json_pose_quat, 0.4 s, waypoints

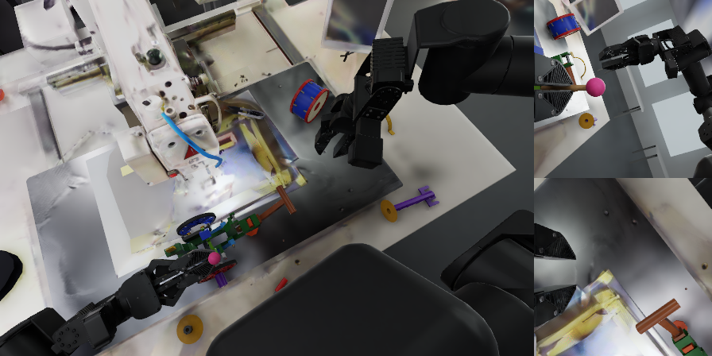R 355 -255 178, 7 12 -99, 60 79 14, 30. L 259 70 185, 1 -100 -4, -95 1 -32, 6. Camera 137 14 757, 35 -19 -92, -47 -88 0
{"right": {"position": [0.355, -0.255, 0.178], "rotation": [0.016, 0.316, 0.946, 0.070], "gripper": 0.030}, "left": {"position": [0.259, 0.070, 0.185], "rotation": [0.401, 0.421, -0.586, 0.565], "gripper": 0.006}}

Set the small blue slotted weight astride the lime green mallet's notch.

{"right": {"gripper": 0.031}, "left": {"position": [0.257, 0.068, 0.178], "rotation": [0.404, 0.420, -0.585, 0.564], "gripper": 0.000}}
